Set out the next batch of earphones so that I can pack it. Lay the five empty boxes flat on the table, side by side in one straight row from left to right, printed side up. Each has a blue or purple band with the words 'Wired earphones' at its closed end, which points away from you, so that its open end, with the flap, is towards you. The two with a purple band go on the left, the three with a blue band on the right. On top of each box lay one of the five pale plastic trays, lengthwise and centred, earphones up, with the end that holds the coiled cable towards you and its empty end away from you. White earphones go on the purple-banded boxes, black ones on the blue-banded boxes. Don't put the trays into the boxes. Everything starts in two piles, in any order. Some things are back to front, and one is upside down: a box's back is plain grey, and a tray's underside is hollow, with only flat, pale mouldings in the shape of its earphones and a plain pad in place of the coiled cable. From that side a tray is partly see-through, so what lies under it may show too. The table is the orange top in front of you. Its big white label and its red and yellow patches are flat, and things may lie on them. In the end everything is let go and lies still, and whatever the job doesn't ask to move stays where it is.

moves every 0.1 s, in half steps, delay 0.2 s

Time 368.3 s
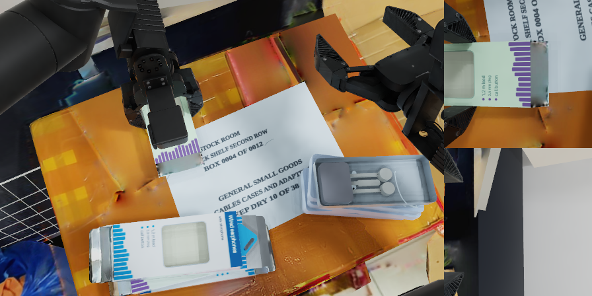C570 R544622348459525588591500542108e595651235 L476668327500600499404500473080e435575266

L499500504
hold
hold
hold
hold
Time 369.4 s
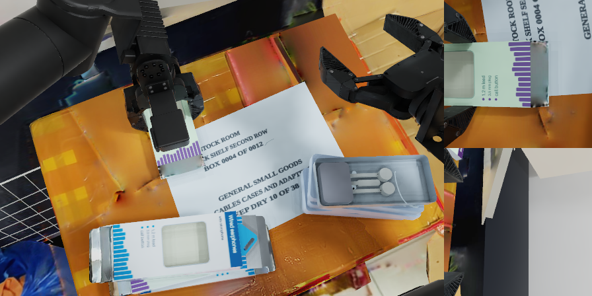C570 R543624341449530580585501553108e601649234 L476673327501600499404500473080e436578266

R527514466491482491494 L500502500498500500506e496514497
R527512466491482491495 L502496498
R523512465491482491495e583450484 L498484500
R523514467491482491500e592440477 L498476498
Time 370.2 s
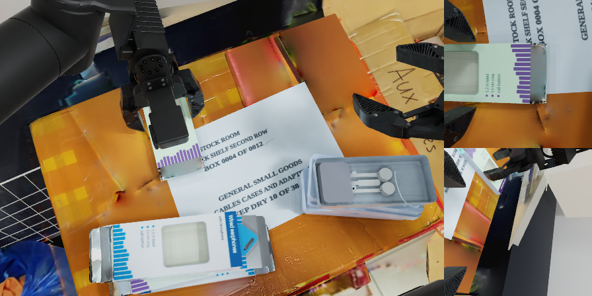C570 R551628326432545558565500576099e629633229 L476669326501600497405500470087e433578265

R521516467492480489495e551440481 L508466447493472495506e447490464
R521516467492482489495 L509468441491468495506e443492460
R521514469494482489500 L513470435491468493508
R519514468495480489500 L513470437491468493506
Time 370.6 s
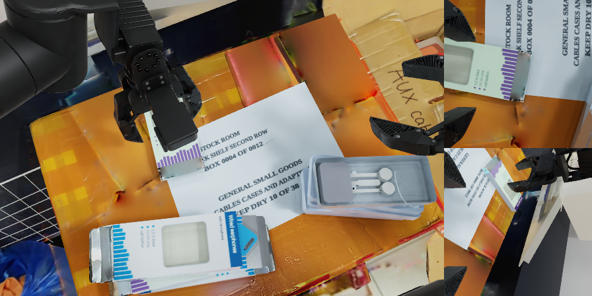C570 R555630319428553545553500585096e638623225 L476662317505600492414500449091e424574259

R518514470496480487500 L509472439491466493507
R516514470494480487500 L509474439493466493505
R516512470495480489500 L509474441493468493506
R516512470495480489500 L511474441493468491500
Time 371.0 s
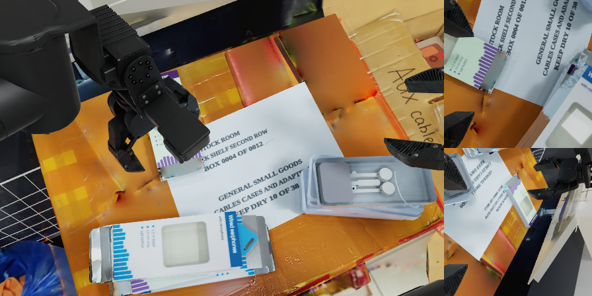C570 R558632312426560531539500592095e643615223 L477657305512598488430500428099e415572250

R516512470495480489500 L510476443495466491500
R516510474498480488500 L508478443495466491500e464506452
R516512474498480488500 L510478445495468491500e467510451
R514510474496478487500 L512482445495468489500
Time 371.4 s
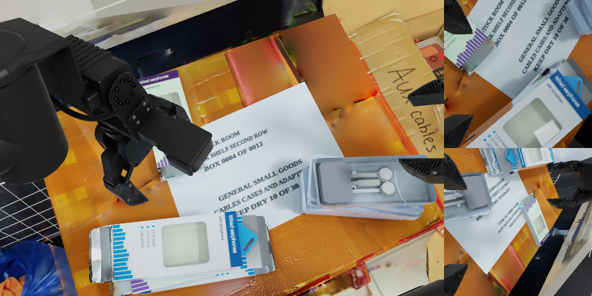C570 R561634306427566519525499597095e646609223 L478652294521597488452500412103e407571241

R514510474495480489500 L510484447497468490500
R514508476499480490500 L508484447497466490500
R511510477499482490500 L509484449498466488500
R511510477499482490500e509472505 L509486453500466488500
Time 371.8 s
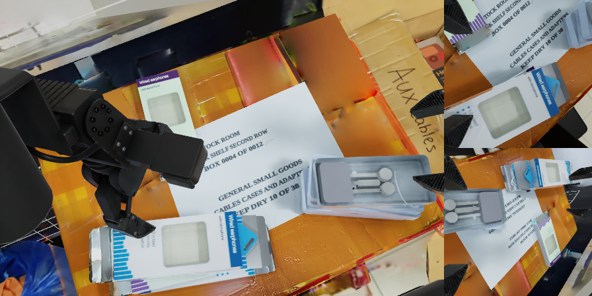C570 R563636301431572506509500600095e648603223 L480649285531595492476500403103e402572231

R511508479499486492500 L507488454499468490500
R513508482499490494500 L506490458499474492500
R508504489501494496500 L506494473501484494500
R505504491 L505496479501490496500
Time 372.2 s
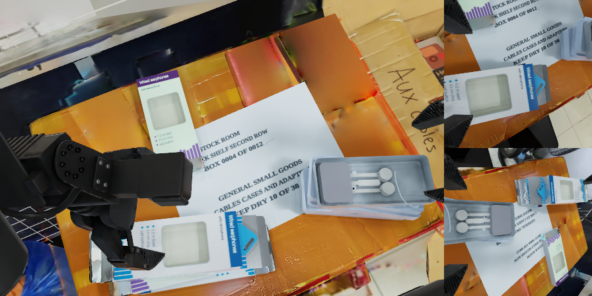C570 R565637296435576499498500600095e649600223 L481647277540592500501500400103e398574222

R503502490 L503496476498490498500
R503502490 L503496478500492498500
R503502492500498498500 L505496482500494498500
R503502492 L505498482
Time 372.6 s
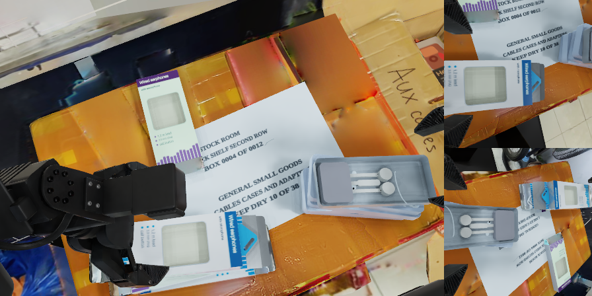C570 R566638295435576499498500600095e649600221 L481646273542591504509500400103e396574218

R503502492 L503498482
R505502493 L503500480
R503502494 L502500484502500500500
L503498490
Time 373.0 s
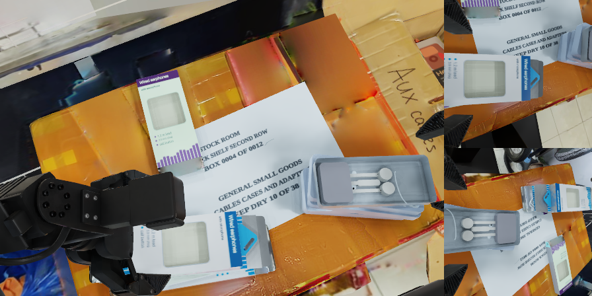C570 R567638293436577498497500600095e649600220 L481645270542591504511499401103e396574216

L503498494
L503500496
L503500496
L503500496
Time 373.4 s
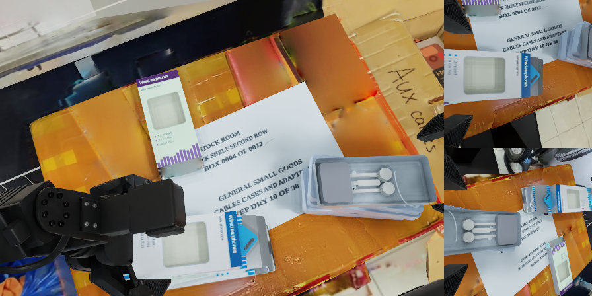C570 R567638293436577498497500600095e649600219 L481645270542591505511500401103e396574215

L503500496
L503500496
L501500496
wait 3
L504518499
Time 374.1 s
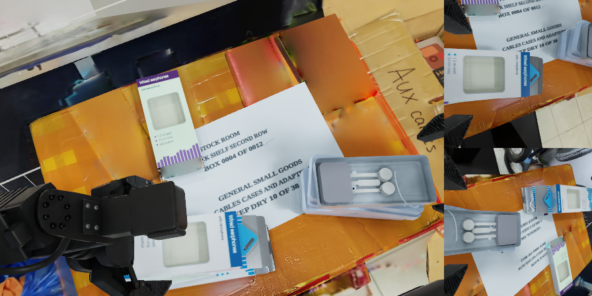C570 R567638293436577498497500600095e649600219 L482645270542591505511500401103e396575215

L510538499
L515546494
L515544494
L510530497498500498473
L506518501498500498473
